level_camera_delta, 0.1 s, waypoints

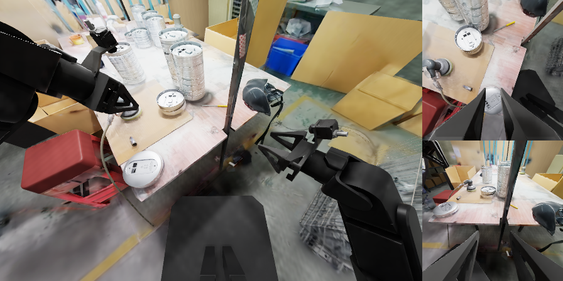R 150 275 159, -64 31 71, 74 0 67, 54. L -209 206 232, 23 87 43, 87 0 -49, 27. Base. Camera 461, -1 86 51, 100 1 0

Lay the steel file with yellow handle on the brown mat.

R500499500501500500501 L500501500500500499501 B515497496
